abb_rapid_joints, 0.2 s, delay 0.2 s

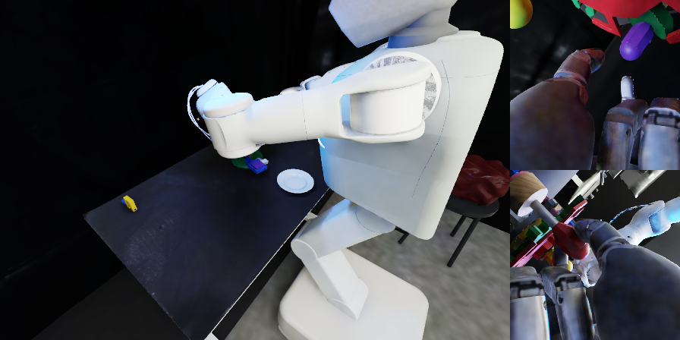R joints 80 -61 -11 92 -62 -3 29, 429 -112 201, -20 83 -51, -97 -25 -3, 20, tips -45 -80 199, -43 -109 200, -26 -75 100, -5 -78 93, 13 -85 83. L joints 83 -30 3 66 -68 6 -3, 603 2 227, 0 -70 -72, 100 0 1, 33, tips -45 75 197, -44 116 197, -25 77 99, -4 79 94, 15 84 84. Camera -80 660 622, 51 -60 -62, -77 -64 0
T_ROB_R: MoveAbsJ [79.7,-61.5,-10.9,92.1,-62.1,-2.9,29.0], vmax, fine, tool0;
T_ROB_R: g_MoveTo 20.2;
T_ROB_R: Set_thumb [-44.9,-79.7,199.3];
T_ROB_R: Set_index [-43.5,-108.9,199.5];
T_ROB_R: Set_middle [-25.6,-75.4,100.2];
T_ROB_R: Set_ring [-4.6,-77.8,93.4];
T_ROB_R: Set_little [13.5,-84.6,83.3];
T_ROB_L: MoveAbsJ [82.7,-29.9,3.0,66.4,-68.4,5.6,-2.8], vmax, fine, tool0;
T_ROB_L: g_MoveTo 32.6;
T_ROB_L: Set_thumb [-44.9,75.1,196.7];
T_ROB_L: Set_index [-43.7,115.6,197.1];
T_ROB_L: Set_middle [-24.6,76.6,99.3];
T_ROB_L: Set_ring [-4.4,78.7,94.3];
T_ROB_L: Set_little [14.9,84.0,84.1];

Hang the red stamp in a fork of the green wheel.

T_ROB_R: MoveAbsJ [79.4,-61.0,-10.6,92.0,-61.8,-3.2,28.5], vmax, fine, tool0;
T_ROB_R: g_MoveTo 0.0;
T_ROB_R: Set_middle [-25.7,-75.5,100.1];
T_ROB_R: Set_little [13.4,-84.7,83.3];
T_ROB_L: g_MoveTo 34.5;
T_ROB_L: Set_thumb [-44.9,75.2,196.7];
T_ROB_L: Set_index [-43.6,115.3,197.0];
T_ROB_L: Set_little [14.8,84.1,84.1];
